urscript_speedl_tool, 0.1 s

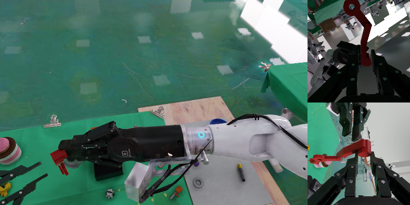R -149 367 182, -99 9 -7, -10 -96 24, 21. L -201 390 142, 74 9 67, -56 -46 69, 21. Camera 763, 6 75 65, 100 -7 0

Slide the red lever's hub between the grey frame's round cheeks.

speedl(in_tool([0.000, 0.000, 0.000, 0.00, 0.00, 0.00]), a=5) # right
rq_move(233) # right
speedl(in_tool([0.004, 0.000, -0.027, 0.00, 0.00, 0.00]), a=5) # left
rq_move(196) # left
